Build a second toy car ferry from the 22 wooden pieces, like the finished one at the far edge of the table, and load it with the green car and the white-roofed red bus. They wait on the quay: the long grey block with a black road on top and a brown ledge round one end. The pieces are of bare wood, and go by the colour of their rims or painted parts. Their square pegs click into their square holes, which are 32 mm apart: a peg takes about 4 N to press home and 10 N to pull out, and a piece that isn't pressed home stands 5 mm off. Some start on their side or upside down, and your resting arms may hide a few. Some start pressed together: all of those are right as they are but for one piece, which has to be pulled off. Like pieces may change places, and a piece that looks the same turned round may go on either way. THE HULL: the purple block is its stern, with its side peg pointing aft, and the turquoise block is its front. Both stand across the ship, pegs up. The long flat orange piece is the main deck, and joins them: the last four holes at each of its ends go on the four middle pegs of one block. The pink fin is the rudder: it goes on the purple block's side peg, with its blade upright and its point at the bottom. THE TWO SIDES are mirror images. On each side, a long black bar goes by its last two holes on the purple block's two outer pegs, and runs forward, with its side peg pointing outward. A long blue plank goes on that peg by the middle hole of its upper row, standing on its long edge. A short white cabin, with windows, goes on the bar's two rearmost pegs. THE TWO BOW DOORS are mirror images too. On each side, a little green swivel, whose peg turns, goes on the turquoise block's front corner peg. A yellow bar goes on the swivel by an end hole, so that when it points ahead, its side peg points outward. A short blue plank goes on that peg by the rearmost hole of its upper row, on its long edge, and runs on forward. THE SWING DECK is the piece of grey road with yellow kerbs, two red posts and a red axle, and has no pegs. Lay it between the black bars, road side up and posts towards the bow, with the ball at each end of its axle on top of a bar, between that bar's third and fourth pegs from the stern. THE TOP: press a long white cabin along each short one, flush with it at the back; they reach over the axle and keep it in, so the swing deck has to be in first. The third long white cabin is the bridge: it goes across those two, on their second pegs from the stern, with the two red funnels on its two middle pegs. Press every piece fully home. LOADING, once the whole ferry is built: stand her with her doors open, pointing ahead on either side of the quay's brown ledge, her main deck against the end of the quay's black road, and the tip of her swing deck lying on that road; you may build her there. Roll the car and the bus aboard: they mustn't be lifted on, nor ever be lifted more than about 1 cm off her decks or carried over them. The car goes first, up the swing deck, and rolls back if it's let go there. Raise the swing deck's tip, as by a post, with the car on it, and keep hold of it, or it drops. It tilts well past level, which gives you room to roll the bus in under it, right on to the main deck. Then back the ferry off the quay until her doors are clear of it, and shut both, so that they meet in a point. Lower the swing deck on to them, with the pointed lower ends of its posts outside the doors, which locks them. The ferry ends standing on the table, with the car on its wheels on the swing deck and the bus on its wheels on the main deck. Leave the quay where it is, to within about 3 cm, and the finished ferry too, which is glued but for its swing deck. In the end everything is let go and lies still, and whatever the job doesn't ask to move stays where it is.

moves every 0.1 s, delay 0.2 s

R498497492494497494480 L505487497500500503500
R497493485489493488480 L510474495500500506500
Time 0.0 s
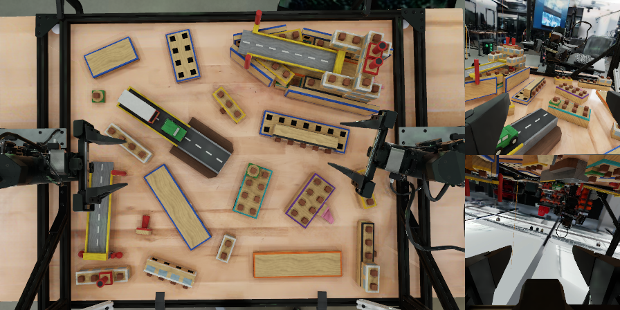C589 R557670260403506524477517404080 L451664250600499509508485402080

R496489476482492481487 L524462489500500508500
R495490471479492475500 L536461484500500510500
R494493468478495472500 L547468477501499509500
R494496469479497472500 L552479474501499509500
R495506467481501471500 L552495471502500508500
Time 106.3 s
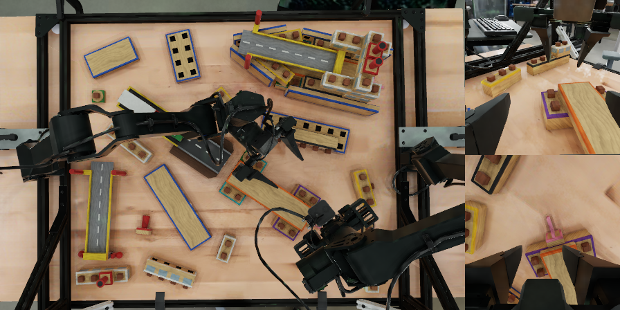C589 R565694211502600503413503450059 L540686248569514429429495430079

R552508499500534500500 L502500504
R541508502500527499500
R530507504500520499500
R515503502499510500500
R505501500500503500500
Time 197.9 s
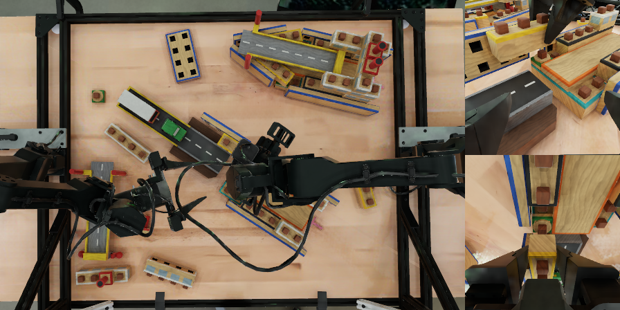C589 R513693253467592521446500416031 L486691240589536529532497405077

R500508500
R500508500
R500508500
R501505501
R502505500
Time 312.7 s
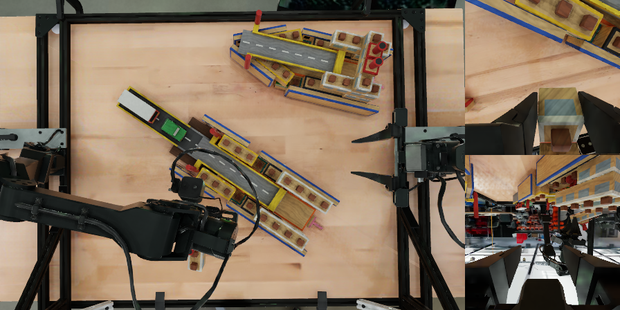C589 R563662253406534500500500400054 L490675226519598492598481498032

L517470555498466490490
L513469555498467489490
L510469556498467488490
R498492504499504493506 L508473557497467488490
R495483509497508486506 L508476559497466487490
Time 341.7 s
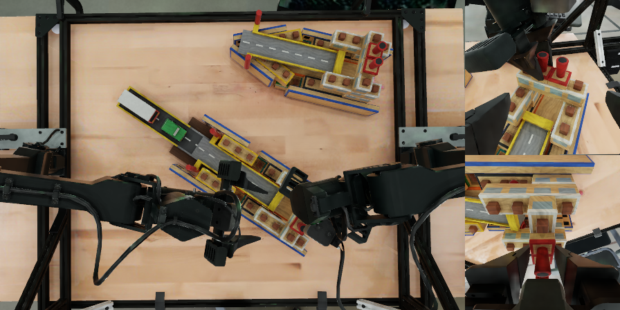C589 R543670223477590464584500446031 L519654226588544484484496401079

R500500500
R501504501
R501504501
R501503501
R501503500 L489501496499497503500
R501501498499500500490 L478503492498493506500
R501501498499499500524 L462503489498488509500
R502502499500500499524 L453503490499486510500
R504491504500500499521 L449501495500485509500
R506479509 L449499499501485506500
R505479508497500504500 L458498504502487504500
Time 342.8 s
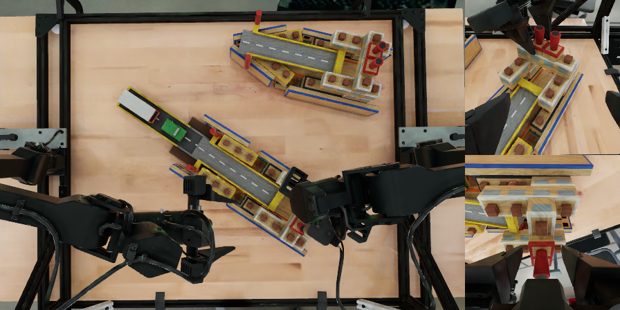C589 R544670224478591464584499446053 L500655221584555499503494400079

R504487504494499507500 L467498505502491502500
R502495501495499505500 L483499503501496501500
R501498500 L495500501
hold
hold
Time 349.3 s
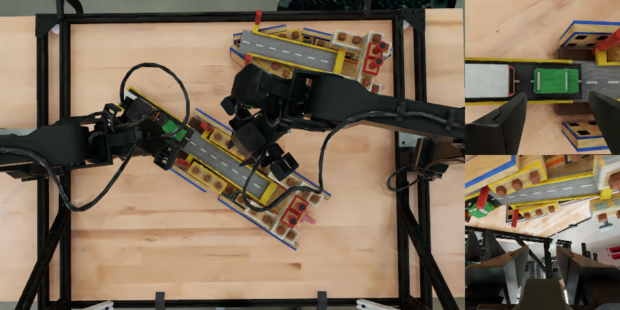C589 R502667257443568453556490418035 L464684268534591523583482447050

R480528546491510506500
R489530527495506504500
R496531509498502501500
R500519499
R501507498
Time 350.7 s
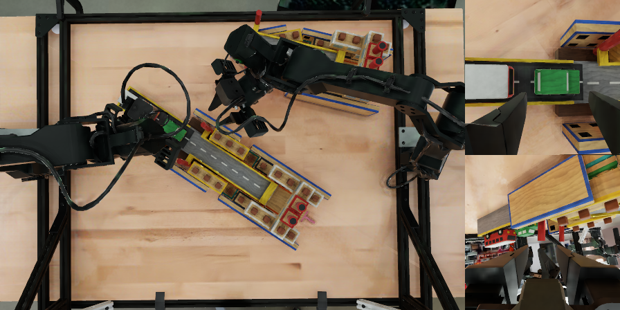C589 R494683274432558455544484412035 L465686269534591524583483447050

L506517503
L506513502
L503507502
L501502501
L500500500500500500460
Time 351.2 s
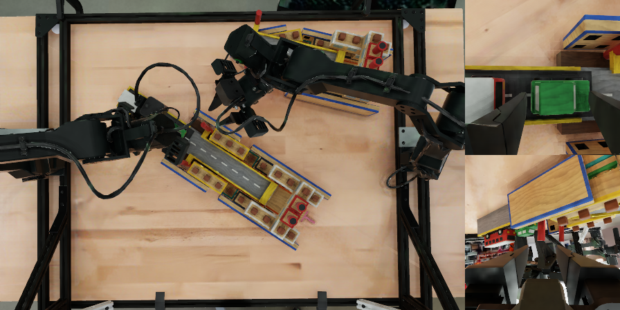C589 R494682274432558455544484412035 L468694271534591523583482447050

L500500499500500500460
L500500499500500500463
L500500500500500500467
L500500501500500500467
L500500500500500500467
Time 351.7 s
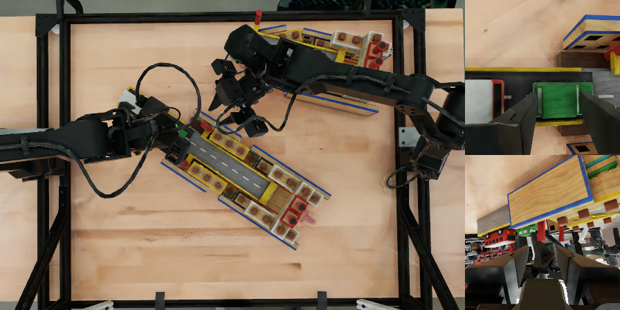C589 R494682274432558455545484412035 L468694271534591523583482447034

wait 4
L506500495
L513501490
L516500487498500497490
L516500487496500494490
L516499487493500490490
L515499487491501488490
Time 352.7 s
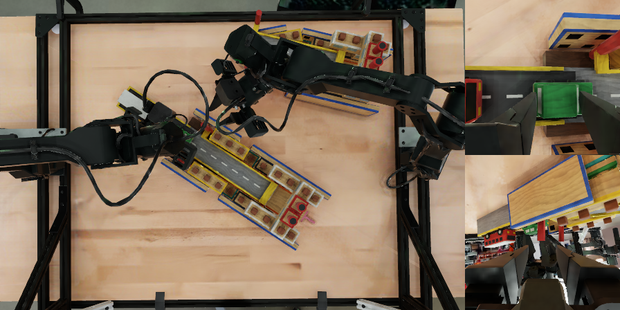C589 R494682274432558455545484412035 L473694267538590521582478447034

L516499488493501491490
L517498488496500495490
L521495485
L525494482
L527493481
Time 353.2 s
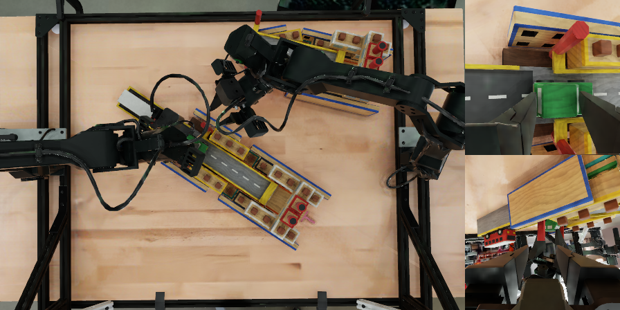C589 R494682274432558455545484412035 L483692260550586513578462450034

L528493480
L527494481
L528493481
L528493481
L527493481
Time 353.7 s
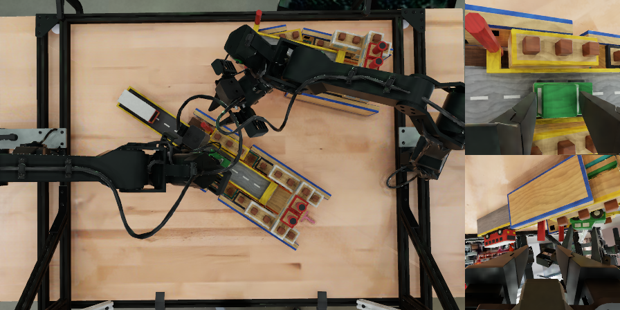C589 R494682274432558455545484412035 L497689251550586513578463450034

L525494483
L523494484
L513497491
L504499498
hold
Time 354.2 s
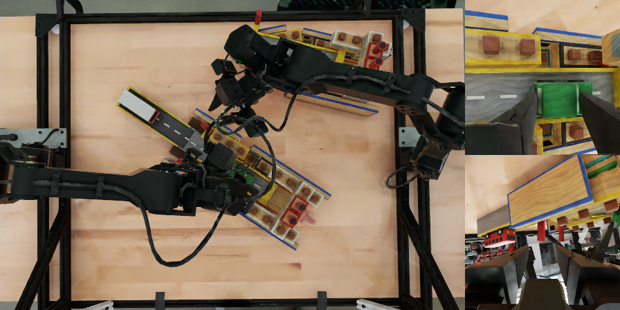C589 R494682274432558455545484412035 L508686243549586513578463450034

hold
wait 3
R494504497
R488508494
R485511491
R485512491
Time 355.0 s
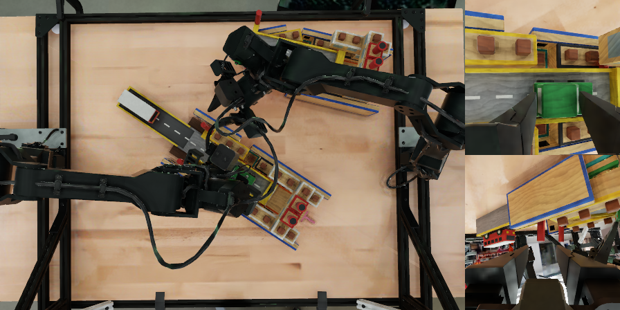C589 R492684273432558455545484412035 L508686243549586513578463450034

R487510493
R488508494
R493504497
R498502500
R500501501499501500466
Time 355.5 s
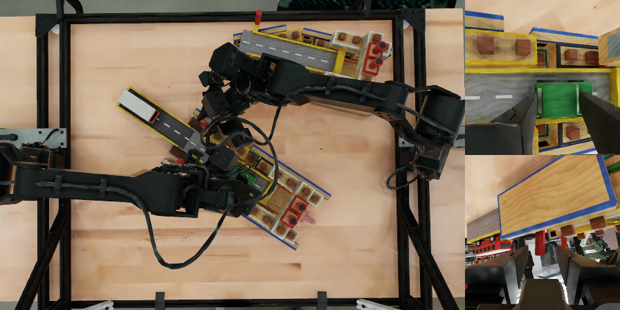C589 R486688269432558455545484412035 L508686243549586513578463450034

R500500500499501500466
R500501500500500500478
R500500499500499500488
R500500500500500500488
R500500499500500500488
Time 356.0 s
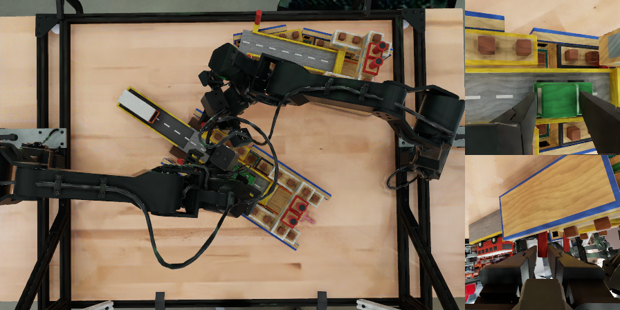C589 R486689270432558455544483412013 L508686243549586513578463450034

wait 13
R500496500501500502490 L501498499501500502490
R501492500502500504490 L501497499502500503490
R501487499504500506490 L502495499504500505490
R502485499505500506490 L502495499505500507490
R503484498505500507490 L502494499505500508490
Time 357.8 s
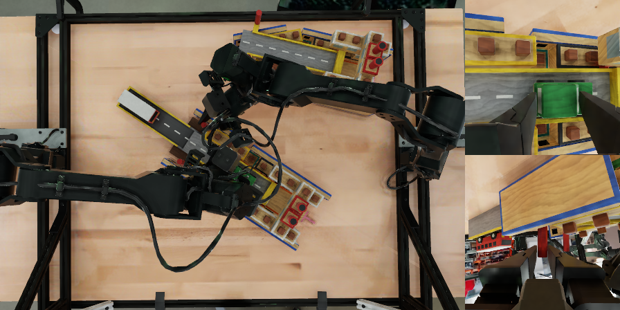C589 R486686270429556457544488411013 L509685243546588515579467449034

R503482498505500508490 L502493499505500508490
R504483498505500508490 L502493499505500507490
R504485498505500507490 L502494499505499507490
R504486498504501506490 L502496499504499506490
R504489499504501505490 L502496499504500505490
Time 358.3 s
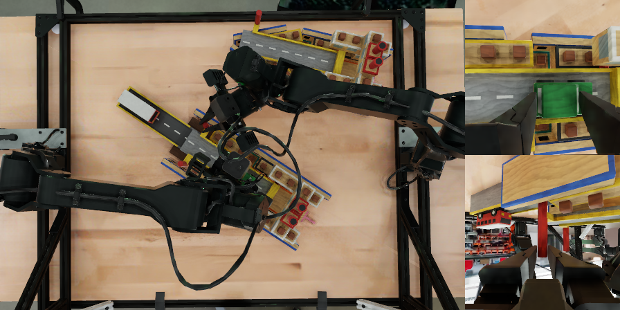C589 R488678268422550461545501411013 L510682242534591523583483447034

R502494500502500503490 L501498499502500503490
hold
hold
hold
hold
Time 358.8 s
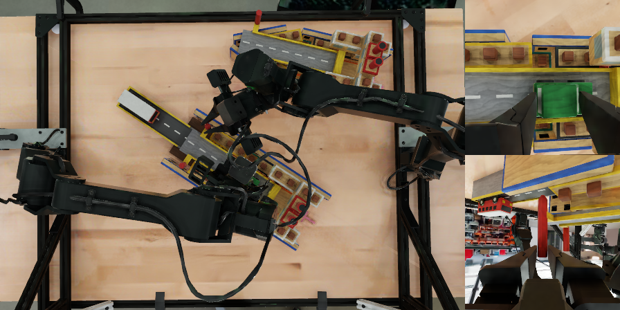C589 R489675268420547463545506411013 L511681242530592526584488446034

L500500501500500500514
L500500501500500500513
L500500500500500500511
hold
hold
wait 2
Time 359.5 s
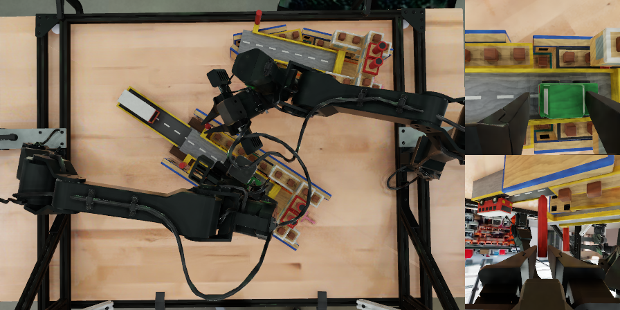C589 R489675268420547463545506411013 L511681242529592526584488447045

L496486496
L490474493
R501494499502500503490 L478471507499495500460
R504490498504500505490 L468475523497490501460
R507484495505500507490 L458485536495485502468
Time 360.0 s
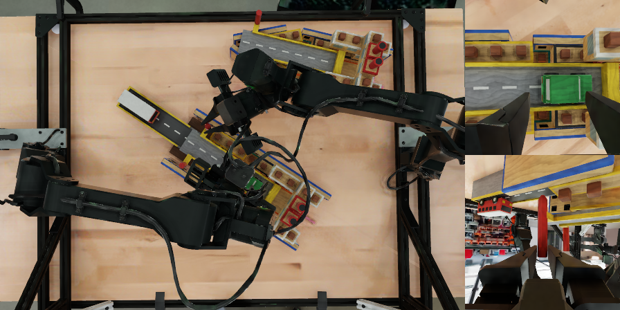C589 R489674268420546463545506411013 L507673241529592526584488448033

R508480494507501509490 L452491539494483502488
R511478493508501511490 L450497540494481502500
R513477492508500512490 L450499539494479502500
R515476490509500513490 L449502538494477502500
R516476489509500513490 L448504538493476502500
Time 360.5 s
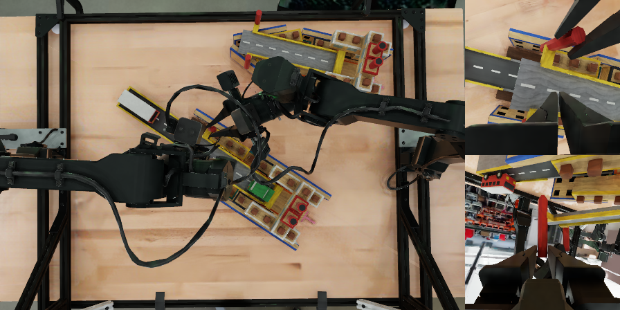C589 R493664265413536467542524413013 L483668260519595524596487477000

R518477488510500514490 L447506536492473502500
R519477487510500514490 L446506534491471502500
R521479486509501514490 L444508529491468502500
R521480486509501514490 L442509525491467501500
R521483486509501513490 L443512519490464501500
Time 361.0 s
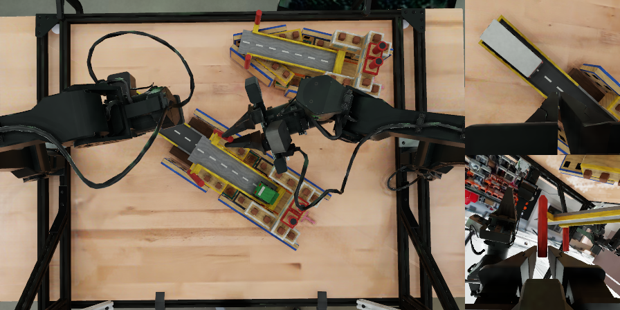C589 R502652259406518471534547419013 L456670277506598517596490527000

R521485486509500512490 L445513516489463500500
R520487487508500511490 L464518520490465500500
R518491488507500510490 L483521527492468500500
R515492490506501509490 L500523525495479500500
R513495492505501507490 L506523519497488500500
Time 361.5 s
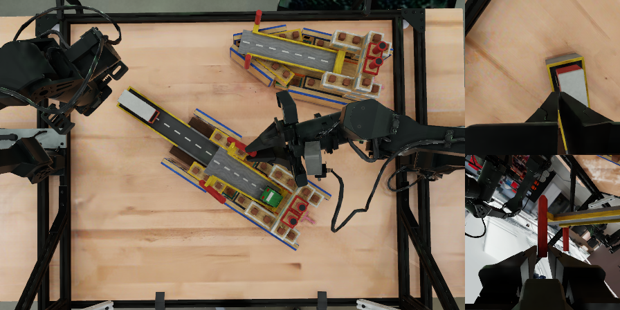C589 R512644253404502473522564427013 L435677287500600502563498578000

R507497496502500504490 L505514509499496500500
R503500499 L501506503
R500500501
R500500500
hold
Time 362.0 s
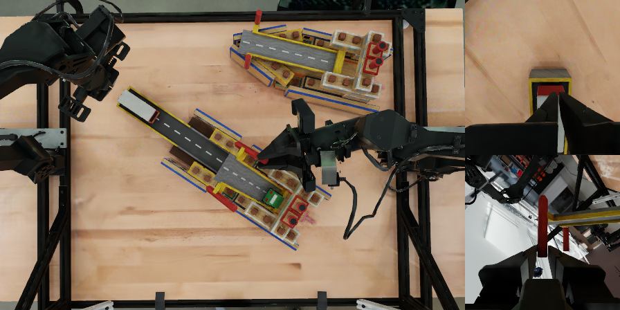C589 R515643251404496473518568429013 L436683292500600500554500584000

hold
L499511499
L499521499
L500524499
L501521500
L503513498499500499500
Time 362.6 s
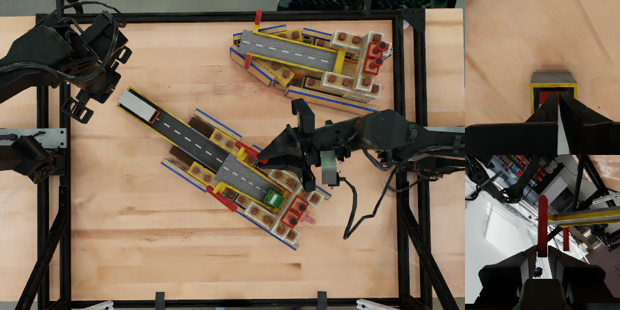C589 R515643251404496473518568429013 L436690292500600500554500584000

L506507497
L509502495499500498500
L509500494498500498500
L514499490496500494500
L519500487494500491500
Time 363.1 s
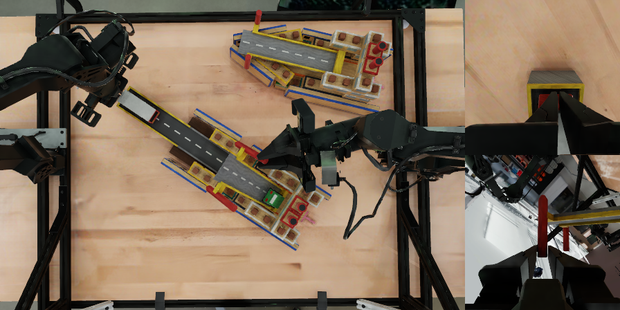C589 R515643251404496473518568429013 L438693290501600498554501584000

L525499483492500488500
L529499480490500486500
L531499478490501485500
L531499478490501484500
L530499478490500485500
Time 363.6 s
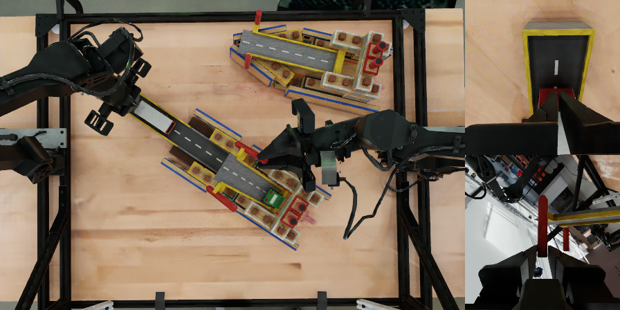C589 R515643251404496473518568429013 L451693281522596485554501584000

L530499478489500485500
L530499479489500485500
L530499478489500485500
L530499478490500485500
L530499478490501485500
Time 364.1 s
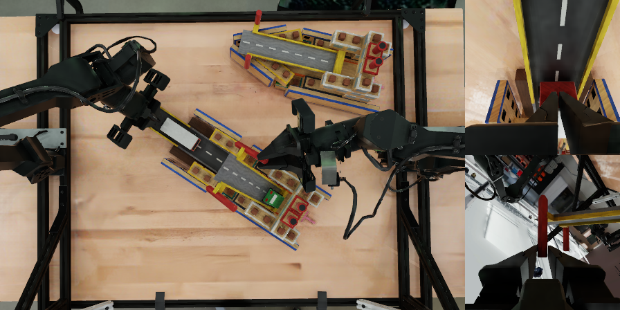C589 R515643251404496473518568429013 L466693271546583469554502584000

L530499479491501486500
L528500480491500487500
L527499481495500493500
L526499481498500498500
L526498482
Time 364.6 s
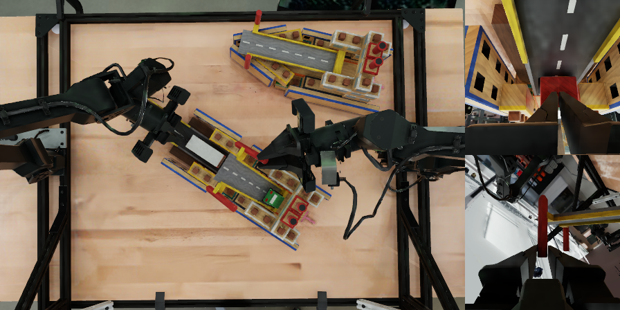C589 R515643251404496473518568429013 L481693261563565458554501584000

L526500483
L524499485
L522499485
L518499488
L516499490
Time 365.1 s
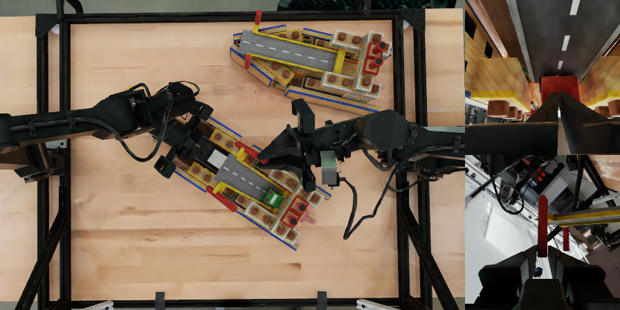C589 R515643251404496473518568429013 L493693253562566458554502584000

L514499491
L514499491
L514499491
L514499492
L508499495
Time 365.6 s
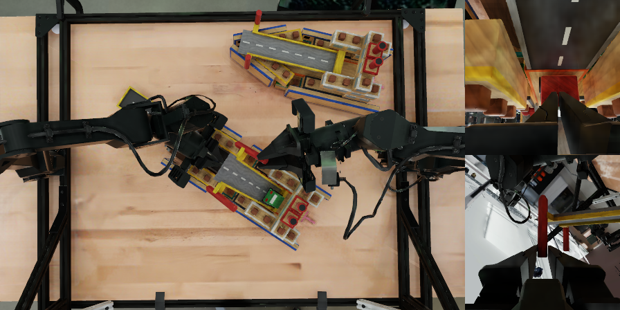C589 R515643251404496473518568429013 L500693248562566458554502584000

L503500498
hold
hold
hold
hold
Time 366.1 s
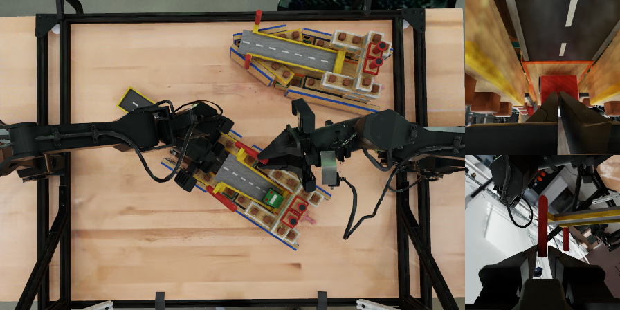C589 R515643251404496473518568429013 L503693247563566459554501584000

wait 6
R501499500 L502501499
R502497499501500501490 L504500497
R502498499 L507499496
R502500499501500501490 L508500495
R505499497 L509500494
R508499495 L510500493500500499500
R510499493 L511499492
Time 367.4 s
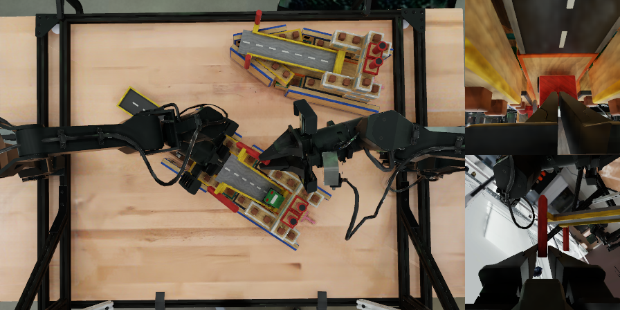C589 R516642250404495473517570430013 L506693245563566459554501584000

R511500493 L511499491
R512501492 L513498491
R513500492 L513499490
R514501491 L514499489
R514501490 L514499490
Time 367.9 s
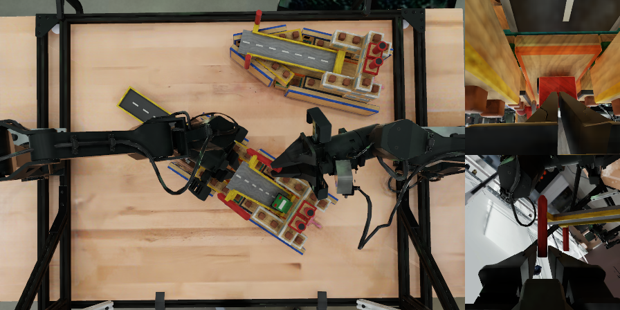C589 R522642246404495473516570430013 L511693241563566459554501584000

R514501490 L514499489
R514502490 L515498489
R514501491 L515499489
R514502490 L516498489
R514501490 L516497488
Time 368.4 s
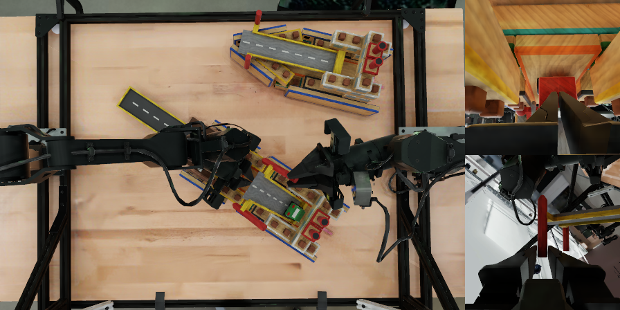C589 R529641242404495473516570430013 L519693237563566459554501584000

R515502490 L515498488
R514502491 L514499489
R514503491 L514500490
R513502491 L514499489
R513502492 L514498490
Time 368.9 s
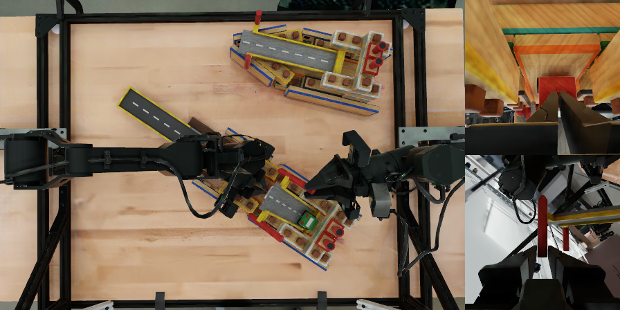C589 R537641237404494473515570431013 L526693232563566459554501584000

R512503492499500499490 L513498490
R511502492 L513498490
R511502493 L512498491
R510503493 L511498491
R509502493 L510498492499501499500
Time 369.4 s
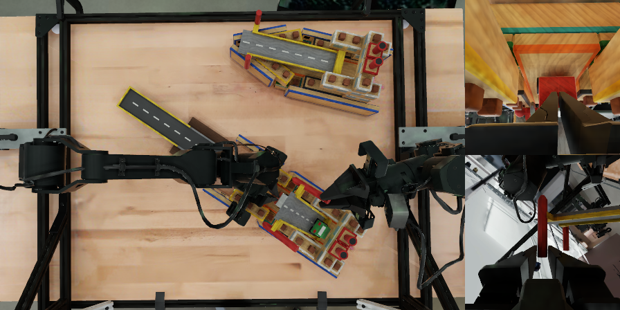C589 R543641233404494473515570430013 L532693228563566460554501584000

R508503494 L509499492
R507503495 L507499494
R506503496 L506498494
R503502498 L504498496
R501502499 L502499498
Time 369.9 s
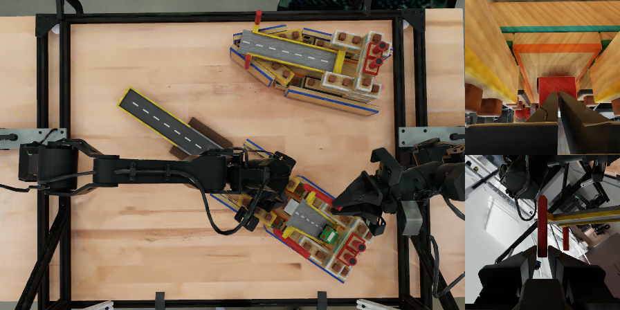C589 R547640230404493473514570430013 L536693225563566459554501584000

L501498499
hold
R499502500
hold
hold
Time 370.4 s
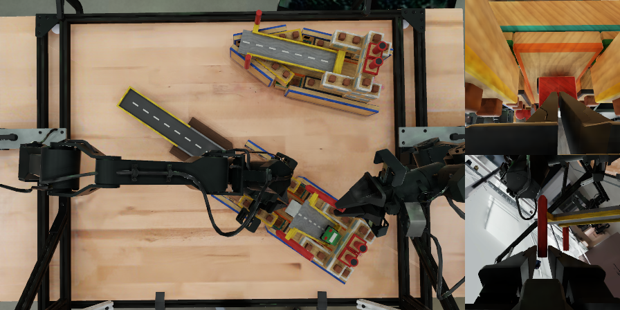C589 R548640230404493473514570430013 L537693225563566459554501584000

hold
L492491504
L484483510
L480477517
L479476521501500501500
L487478537505499502500
L494482550508498502500
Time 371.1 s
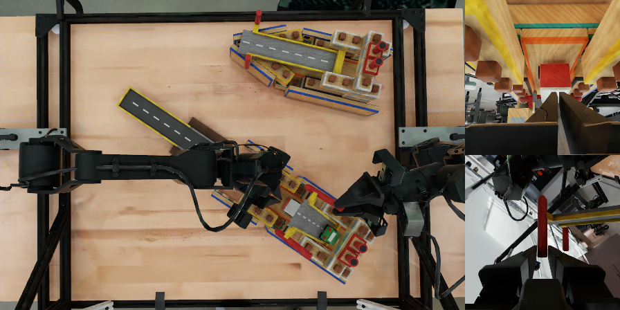C589 R548641230404494473515570430013 L530685231563566459554501584000

L497494559509498503500
L495504559509498503500
L493519554508499504500
L492526550507499503500
L494529532504500502500
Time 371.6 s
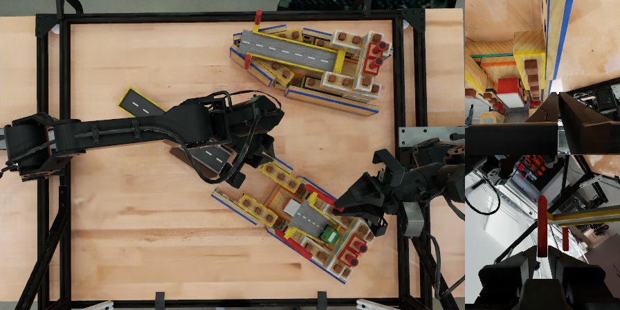C589 R548641230404494473515570430013 L526683258560574470552492585000

L496530516502500501500
L497523501
L495517496
L493508492500499501500
L491503490500498501500
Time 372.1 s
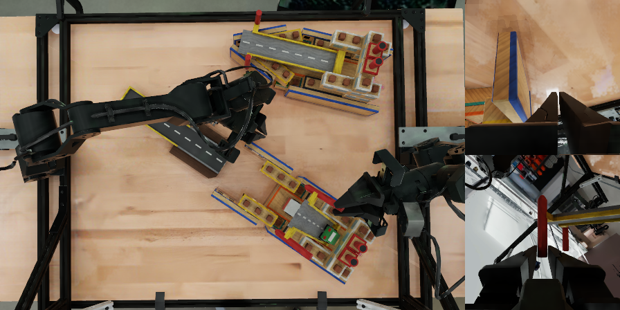C589 R548641230404494473515570430013 L524696265559576473552490585000

L489500489500495500500
L487500490500494500500
L487500489500493500500
L488501489500493500500
L489500488499493500500
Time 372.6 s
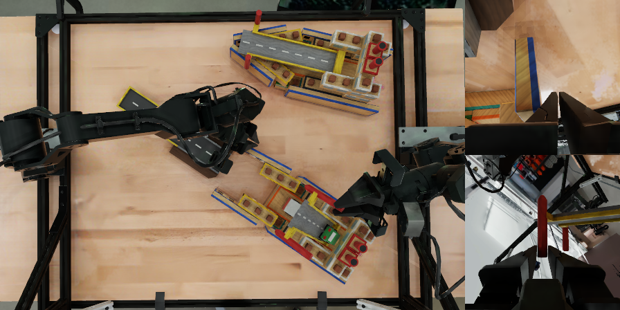C589 R548641230404494473515570431013 L518697260560577478546490588000

L489501488499494500500
L490501488500494500500
L492500488500494500500
L494500490500495501500
L495500493500496501500
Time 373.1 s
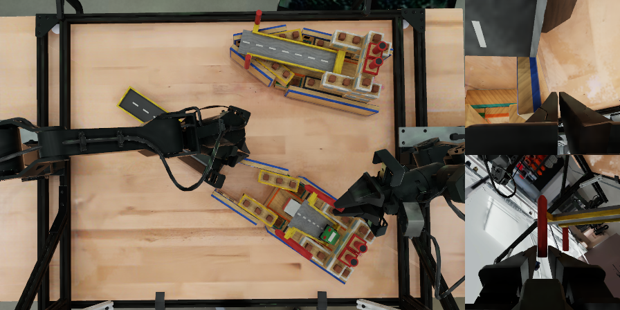C589 R548641230404494473515570431013 L514697254562577485535490593000

L497500497
hold
hold
hold
hold
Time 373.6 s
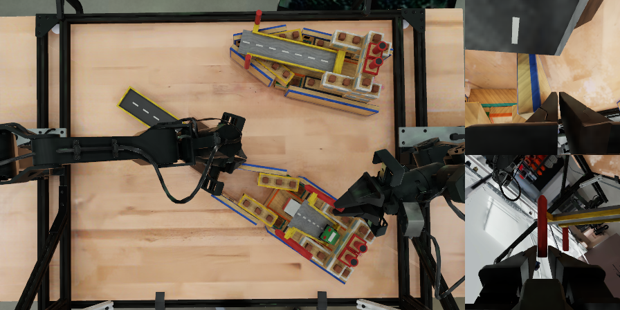C589 R548641230404494473515570430013 L512696252562577487532490594000

L502494509
L503488517
L498478501501502502500
L491471479502505505500
L483473458503507508500
L476481449503507510500
L469496446505508511500
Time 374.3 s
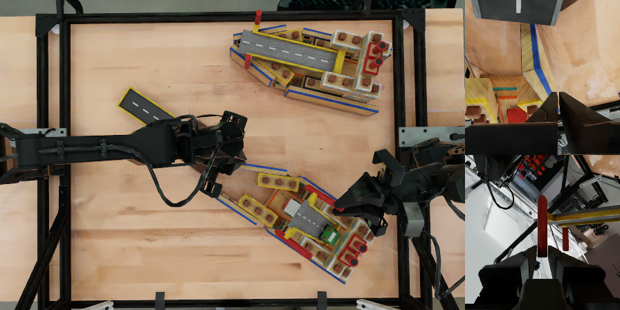C589 R548641230404494473515570430013 L510686247557581485538490592000

L466507447506509511500
L469519458506508509500
L473523468505506507500
L485526485503503504500
L495527495
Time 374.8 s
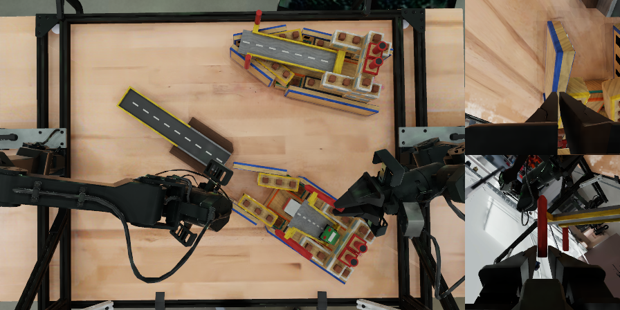C589 R548641230404494473515570431013 L496689224541590486552490585000

L504518507
L507509511
L508501513500502500500
L506501514500506500500
L506500515500507500500
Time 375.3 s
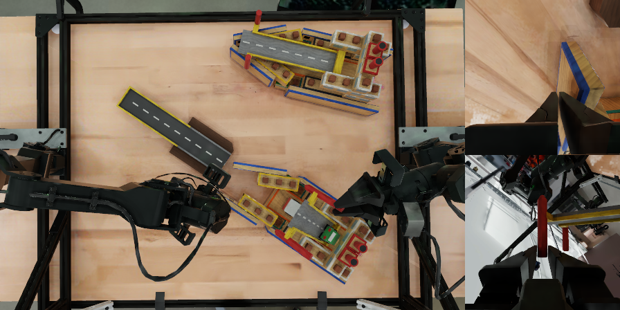C589 R548641230404494473515570431013 L496696226540591486553490584000

L507500516500507500500
L508501515501508500500
L508501515501508500500
L509500514500508500500
L509500513500508500500
